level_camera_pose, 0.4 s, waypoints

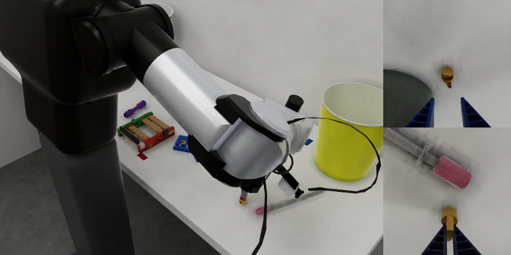R 139 786 700, -15 98 10, -55 0 -84, 9. L -287 750 1412, -4 94 34, -99 0 -10, 33. Camera 822, -1 62 78, 100 1 0
R535697425485598510445500416009 L428687603496594534401500490033

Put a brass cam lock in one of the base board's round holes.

R534695425485598510445500416000 L428687603496594534400500490034
